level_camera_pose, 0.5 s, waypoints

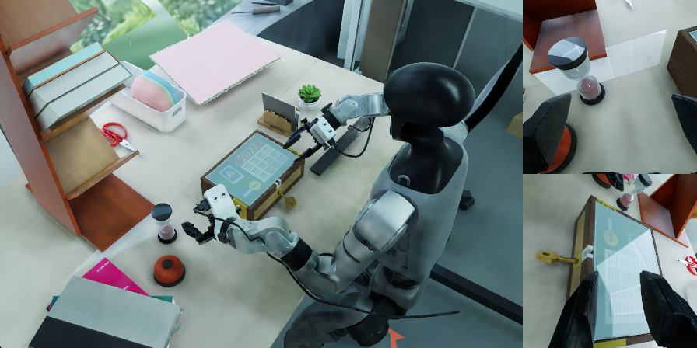R 75 881 819, -78 47 -42, -63 -57 53, 34. L -133 912 659, -65 45 62, 74 18 64, 84. Camera 1012, 0 76 65, 100 0 0
R519720455422547458437443553034 L467728415435545562574518564084

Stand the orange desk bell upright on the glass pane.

L461739388411534531533499594084
